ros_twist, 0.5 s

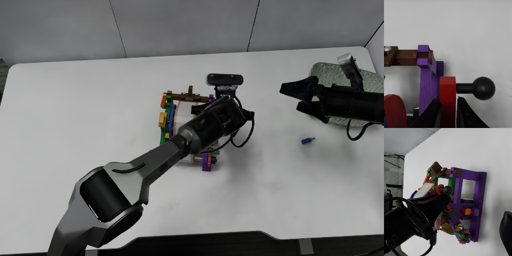R 373 -219 244, 46 73 -50, 3 -57 -82, 99. L 400 -64 146, 51 -6 -86, -15 -99 -2, 11. Camera 14 11 861, 43 0 -90, -4 -100 -2

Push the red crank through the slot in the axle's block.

right_twist: {linear: {x: 0.000, y: 0.000, z: 0.000}, angular: {x: 0.00, y: 0.00, z: 0.00}}
right_gripper: {position: 0.100}
left_twist: {linear: {x: -0.020, y: 0.003, z: -0.012}, angular: {x: 0.00, y: 0.00, z: 0.00}}
left_gripper: {position: 0.000}
